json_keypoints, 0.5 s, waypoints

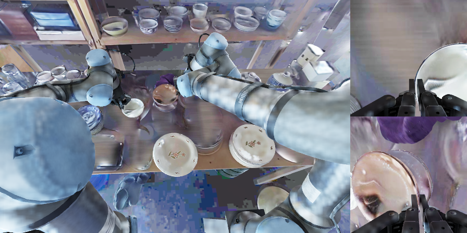R 600 -57 131, 1 42 -91, 1 -91 -42, 5. L 562 234 75, 4 -1 -100, 0 -100 1, 5. Camera 75 3 753, 52 -5 -85, -5 -100 3
{"right": {"points": [598.9, -107.3, 240.1, 599.8, -45.8, 136.2, 600.0, -69.0, 125.6]}, "left": {"points": [557.6, 234.6, 194.9, 562.2, 221.0, 75.1, 562.2, 246.0, 74.9]}}

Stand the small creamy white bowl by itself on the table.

{"right": {"points": [600.6, -104.8, 209.6, 601.2, -38.0, 108.2, 601.3, -72.0, 92.7]}, "left": {"points": [557.1, 237.8, 161.5, 561.8, 216.1, 41.7, 561.8, 257.5, 41.4]}}
